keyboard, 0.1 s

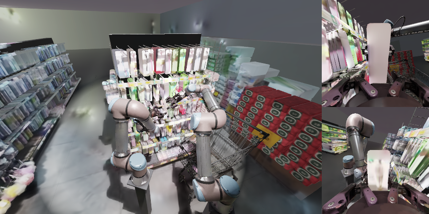R 45 632 1006, -82 44 -35, -47 -20 86, 67. L 35 682 1011, 87 3 50, 48 19 -85, 88. Camera 1823, 0 54 84, 100 0 0

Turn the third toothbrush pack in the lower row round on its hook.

R> a10 f9 w2 k1 e5 x40 L> a12 r20 s9 k1 q1 x1
